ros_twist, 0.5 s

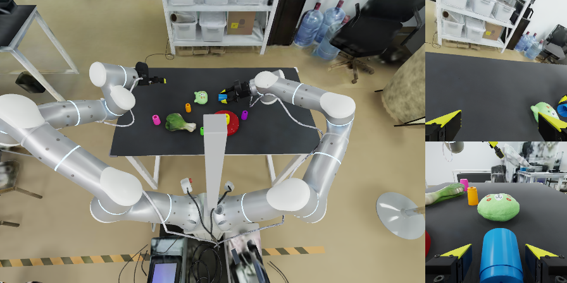R 699 -102 25, -2 91 -42, 100 3 0, 61. L 690 277 169, 57 -49 -66, -32 -87 38, 85. Camera -182 -13 1023, 49 -2 -87, -1 -100 1

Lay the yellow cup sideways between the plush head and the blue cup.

right_twist: {linear: {x: -0.014, y: -0.016, z: 0.086}, angular: {x: -0.13, y: 0.01, z: 0.00}}
right_gripper: {position: 0.069}
left_twist: {linear: {x: 0.000, y: 0.000, z: 0.000}, angular: {x: 0.00, y: 0.00, z: 0.00}}
left_gripper: {position: 0.085}
